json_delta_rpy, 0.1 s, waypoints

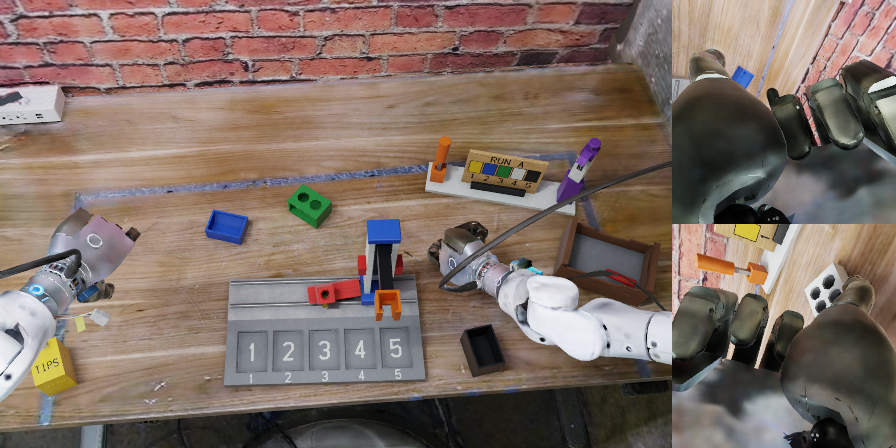R 572 -259 60, 60 -38 -71, -53 -85 0, 76, tips -10 -118 249, -8 -208 250, 12 -136 156, 36 -137 149, 50 -146 133. L 483 325 269, 33 26 -91, 91 -33 23, 59, tips -47 137 231, -46 207 228, -16 150 130, 6 152 125, 21 164 111. Camera 27 31 1134, 50 -4 -87, -8 -100 0

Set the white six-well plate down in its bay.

{"right": {"position": {"x": 10.3, "y": -7.1, "z": -32.1}, "rotation": {"roll": -0.3, "pitch": -0.1, "yaw": -0.2}, "grip": 0.82, "thumb": {"thumb_x": 0.2, "thumb_y": -0.6, "thumb_z": 0.0}, "index": {"index_x": 0.3, "index_y": 0.8, "index_z": 0.1}}, "left": {"position": {"x": 0.1, "y": 0.1, "z": 0.0}, "rotation": {"roll": -0.6, "pitch": -0.1, "yaw": 0.0}, "grip": 0.63, "thumb": {"thumb_x": 0.1, "thumb_y": 0.4, "thumb_z": 0.0}, "index": {"index_x": 0.3, "index_y": -0.9, "index_z": 0.0}, "little": {"little_x": 0.0, "little_y": 0.1, "little_z": -0.1}}}
